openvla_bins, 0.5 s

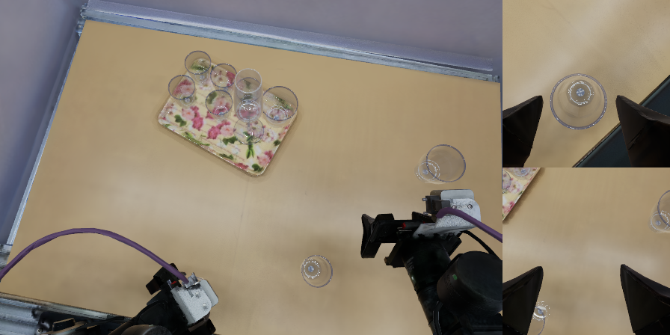R 239 84 545, -4 -70 71, 100 -3 2, 83. L -112 246 625, 57 -23 79, 59 79 -19, 80. Camera 757, 0 -24 -97

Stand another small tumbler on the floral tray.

128 128 128 128 128 128 253 128 130 134 128 128 128 249
